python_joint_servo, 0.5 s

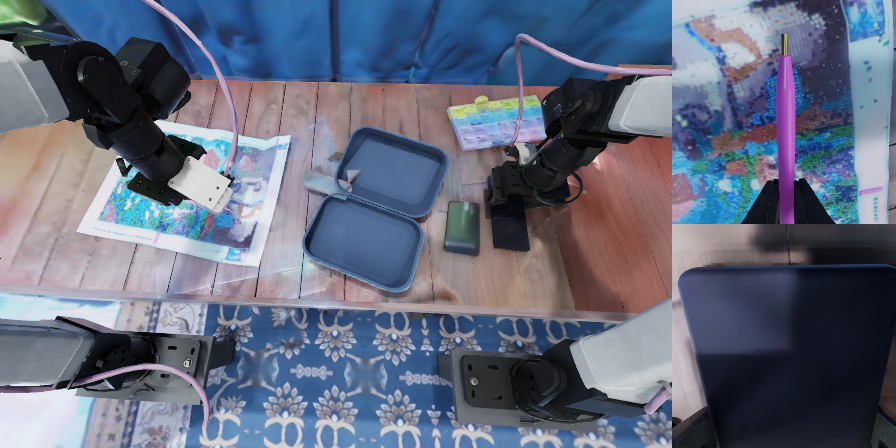R joints -7 112 66 -46 0 -2, 323 -347 17, -4 1 -100, -8 -100 0, 65. L joints -14 93 65 -63 0 96, 267 244 110, -1 1 -100, -94 34 1, 6. Camera 59 -21 529, 36 4 -93, 5 -100 -2
right.servo_j([-0.115, 1.962, 1.158, -0.803, -0.004, -0.041])
right.gripper.move(0.065)
left.servo_j([-0.246, 1.617, 1.132, -1.096, -0.006, 1.668])
left.gripper.move(0.006)

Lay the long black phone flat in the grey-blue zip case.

right.servo_j([0.060, 1.749, 1.246, -1.075, -0.001, -0.239])
right.gripper.move(0.054)
left.gripper.move(0.000)
